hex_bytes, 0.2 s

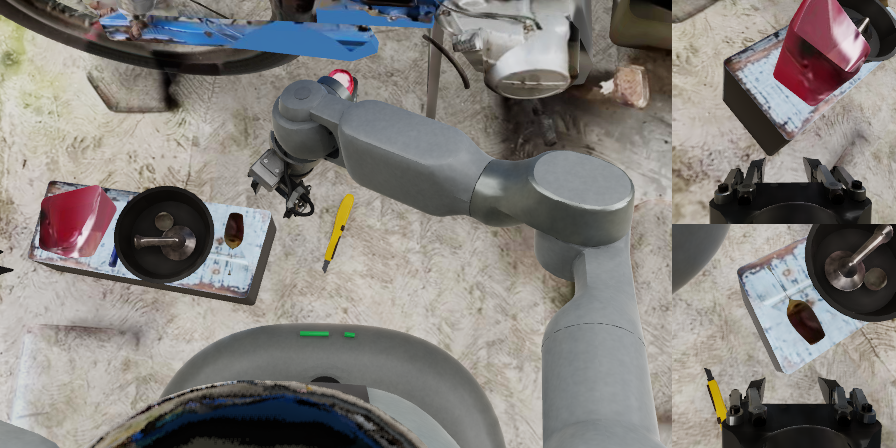R -108 1118 300, -25 96 -12, -76 -12 64, 59. L -553 1128 204, 50 86 10, 61 -26 -75, 42. Camera 1264, 0 97 23, 100 0 0

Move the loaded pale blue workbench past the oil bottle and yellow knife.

78A7515FA8008008006018377B6636800800800905
